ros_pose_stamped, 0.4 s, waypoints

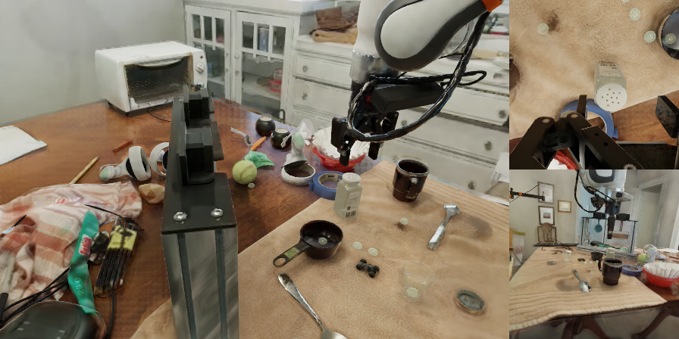R 542 -137 155, -1 -1 -100, 56 83 -1, 70. Camera 390 516 500, 45 -73 -51, -84 -54 2
pose: {position: {x: 0.5425, y: -0.1373, z: 0.1549}, orientation: {x: -0.292, y: -0.957, z: 0.005, w: 0.003}}
gripper: {position: 0.0700}

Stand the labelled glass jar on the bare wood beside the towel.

pose: {position: {x: 0.5527, y: -0.1475, z: 0.0814}, orientation: {x: -0.297, y: -0.955, z: 0.001, w: -0.003}}
gripper: {position: 0.0702}
